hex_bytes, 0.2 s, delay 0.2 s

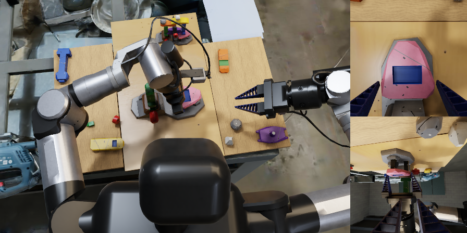R 207 924 371, -86 50 5, -6 0 -100, 27. L 30 992 419, 33 94 6, 17 1 -99, 97. Camera 1063, 1 94 33, 100 -1 0

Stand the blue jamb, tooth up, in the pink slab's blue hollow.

800800800800800800BA57CF7BC66B8277EF79225D
